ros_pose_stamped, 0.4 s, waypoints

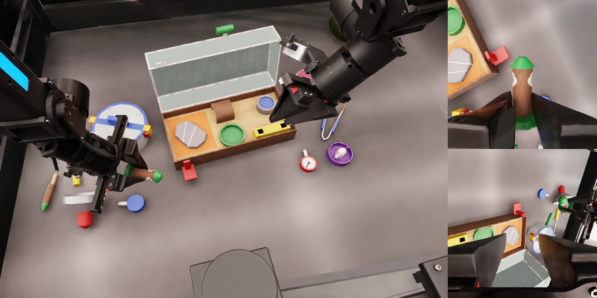R 305 -130 260, 2 62 -78, -9 78 62, 38. L 322 130 142, 0 -42 -91, -89 41 -19, 20. Camera 32 38 713, 47 -11 -88, -24 -97 0
right_pose: {position: {x: 0.3050, y: -0.1296, z: 0.2597}, orientation: {x: -0.038, y: 0.944, z: 0.327, w: 0.021}}
right_gripper: {position: 0.0379}
left_pose: {position: {x: 0.3220, y: 0.1305, z: 0.1419}, orientation: {x: 0.512, y: -0.831, z: 0.185, w: 0.114}}
left_gripper: {position: 0.0198}

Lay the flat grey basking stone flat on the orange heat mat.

right_pose: {position: {x: 0.3121, y: -0.0709, z: 0.2241}, orientation: {x: -0.009, y: 0.932, z: 0.363, w: 0.005}}
right_gripper: {position: 0.0369}
left_pose: {position: {x: 0.3240, y: 0.0917, z: 0.1358}, orientation: {x: 0.456, y: -0.835, z: 0.256, w: 0.172}}
left_gripper: {position: 0.0000}
